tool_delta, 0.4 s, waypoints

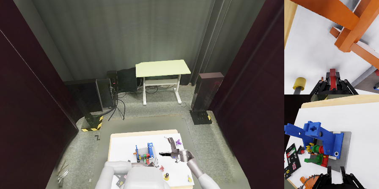R 137 1238 446, -63 71 32, 78 54 32, 20. L 91 1367 322, 20 97 15, -60 0 80, 13. Camera 1386, -2 71 71, 100 3 0

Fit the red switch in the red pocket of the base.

R502498493502505488501 L496499484500500500487
